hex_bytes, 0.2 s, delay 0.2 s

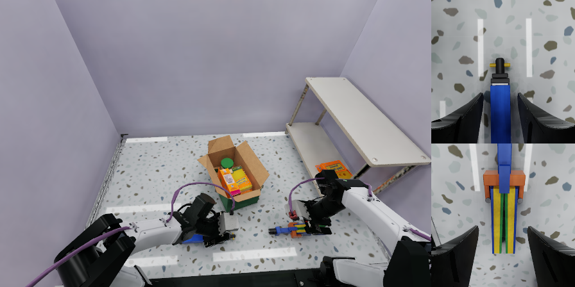R 348 743 284, -32 95 -3, -7 0 100, 62. L 21 783 256, 73 68 5, 8 0 -100, 46. Camera 812, 0 73 69, 100 0 0

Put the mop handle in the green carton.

80080080080080080047582C7F87CC814802816FFF
